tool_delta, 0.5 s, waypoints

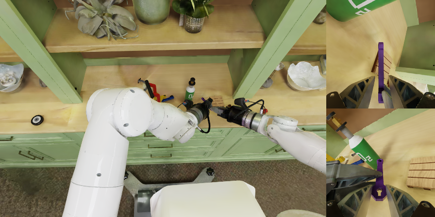R 245 754 428, -68 44 58, 72 55 43, 24. L 223 752 444, 55 55 63, 46 -83 31, 21. Camera 809, 0 87 50, 100 0 0

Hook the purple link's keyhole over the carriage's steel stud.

R500500500500500500476 L500500504499500499479
